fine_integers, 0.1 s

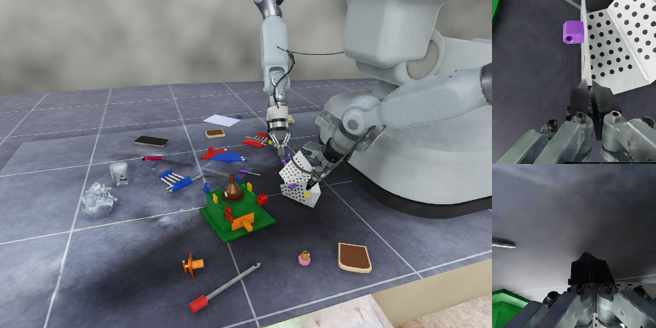R 196 -178 42, 9 49 -86, -98 18 0, 0. L 210 53 71, 18 -40 -90, -86 -52 5, 3. Camera 642 747 584, -28 -83 -48, -95 31 0
19615,-17848,4197,-17229,20774,4664,0,21005,5332,7108,24722,-13774,5272,296

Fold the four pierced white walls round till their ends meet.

19600,-17838,4206,-17232,20774,4665,0,21780,5217,7232,24106,-14781,5214,0
